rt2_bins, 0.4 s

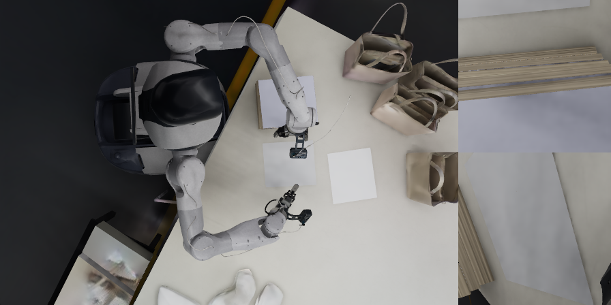R 455 -354 70, 50 54 -68, -28 -64 -71, 109. L 428 -107 192, -1 -26 -96, -100 1 1, 126. Camera 109 -174 2016, 3 0 -100, 100 -1 3

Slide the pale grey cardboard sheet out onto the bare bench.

0 128 127 136 129 128 128 31 128 128 128 128 128 128 0
